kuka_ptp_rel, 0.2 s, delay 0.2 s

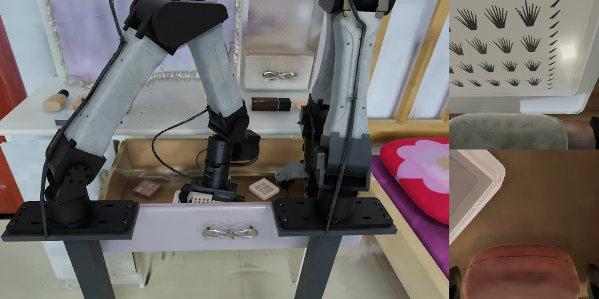R joints -7 116 26 0 10 -93, 193 -284 -132, -2 -18 -98, 100 -7 0, 94. L joints -57 131 61 -39 14 -45, 108 -7 -122, -37 13 -92, -18 -98 -7, 98. Camera -411 -3 413, 84 -5 -55, -5 -100 3

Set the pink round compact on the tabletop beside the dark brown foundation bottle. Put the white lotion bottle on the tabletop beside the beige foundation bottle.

R: GRIP(94.0)
L: PTP_REL {A1 0.10, A2 0.02, A3 -0.14, A4 -0.18, A5 0.01, A6 0.49}
